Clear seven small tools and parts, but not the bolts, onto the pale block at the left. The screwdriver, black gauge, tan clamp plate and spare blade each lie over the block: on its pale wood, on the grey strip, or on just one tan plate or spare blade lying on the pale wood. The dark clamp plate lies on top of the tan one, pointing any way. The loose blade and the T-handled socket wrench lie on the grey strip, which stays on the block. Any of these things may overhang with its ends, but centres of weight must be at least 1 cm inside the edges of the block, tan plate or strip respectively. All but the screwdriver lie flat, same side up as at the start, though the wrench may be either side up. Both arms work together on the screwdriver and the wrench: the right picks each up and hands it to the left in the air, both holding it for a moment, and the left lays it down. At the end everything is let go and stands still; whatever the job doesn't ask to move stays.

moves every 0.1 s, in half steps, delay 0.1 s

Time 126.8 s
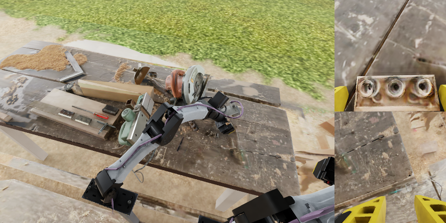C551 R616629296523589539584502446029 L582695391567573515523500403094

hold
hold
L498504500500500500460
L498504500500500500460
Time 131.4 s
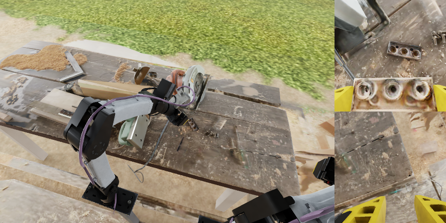C551 R616629296523589539584502446029 L512664383550579537560500420080

L435430523517486484490
L451432521517490484490
L456428522517492484490
L453430521517494484490
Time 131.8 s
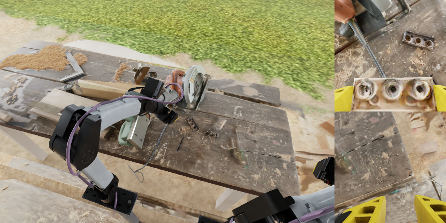C551 R616629296523589539584502446029 L500662383546579541566500425080

L438432518517492486490
L453436519517494486490
L455436518518494488490
L451438519518496488490
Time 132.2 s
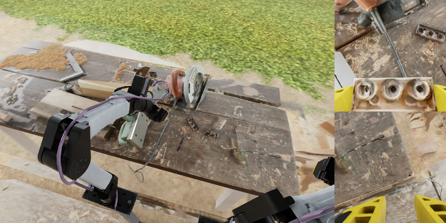C551 R616629296523589539584502446029 L488658383544578545572500430080

L435438519518492488490
L451440519518494488490
L453440519520496487490
L450444522518496490490
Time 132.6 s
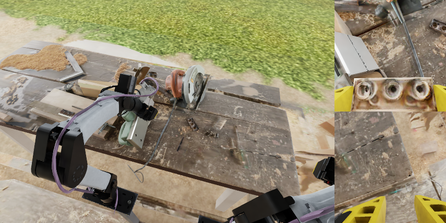C551 R616629296523589539584502446029 L476656383541578548577499436080

L432444524518494490490
L448444524521496491490
L451448528521498491490
L448452532523498491490
